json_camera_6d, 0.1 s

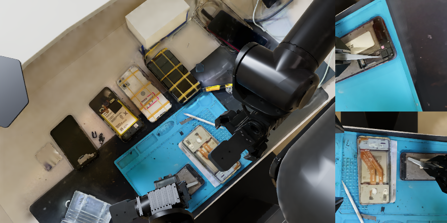R 162 72 844, -15 32 94, -67 -73 14, 91. L 26 204 883, 19 11 97, -34 -93 17, 9. Camera 935, 0 -18 -98
{"right": {"position": [0.162, 0.072, 0.844], "rotation": [-0.725, 0.608, -0.322, -0.671, -0.728, 0.136], "gripper": 0.091}, "left": {"position": [0.026, 0.204, 0.883], "rotation": [-0.922, 0.361, 0.141, -0.336, -0.926, 0.174], "gripper": 0.009}}

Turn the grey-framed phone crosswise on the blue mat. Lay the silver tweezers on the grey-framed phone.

{"right": {"position": [0.162, 0.072, 0.844], "rotation": [-0.726, 0.608, -0.322, -0.671, -0.729, 0.135], "gripper": 0.092}, "left": {"position": [0.026, 0.204, 0.883], "rotation": [-0.923, 0.360, 0.139, -0.336, -0.927, 0.167], "gripper": 0.045}}
